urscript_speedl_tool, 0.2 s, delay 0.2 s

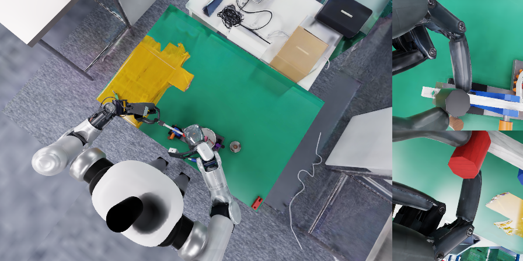R -52 964 103, -20 95 26, -27 -31 91, 18, tips 69 131 57, 54 126 141, 33 96 74, 11 104 76, -12 113 68. L -197 915 173, 59 40 -70, -78 3 -63, 16, tips 44 -128 81, 5 -127 145, -10 -96 73, -31 -98 75, -50 -97 68. Camera 1117, 1 99 13, 100 -1 0

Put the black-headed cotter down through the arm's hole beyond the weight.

speedl(in_tool([0.000, 0.000, 0.000, 0.00, 0.00, 0.00]), a=5) # right
rq_move(233) # right
set_thumb([0.000, 0.000, 0.000]) # right
set_index([0.000, 0.000, 0.000]) # right
set_middle([0.000, 0.000, 0.000]) # right
set_ring([0.000, 0.000, 0.000]) # right
set_little([0.000, 0.000, 0.000]) # right
speedl(in_tool([-0.017, 0.002, 0.008, 0.01, -0.05, 0.03]), a=5) # left
rq_move(238) # left
set_thumb([0.000, 0.000, 0.000]) # left
set_index([0.000, 0.000, 0.000]) # left
set_middle([0.000, 0.000, 0.000]) # left
set_ring([0.000, 0.000, 0.000]) # left
set_little([0.000, 0.000, 0.000]) # left
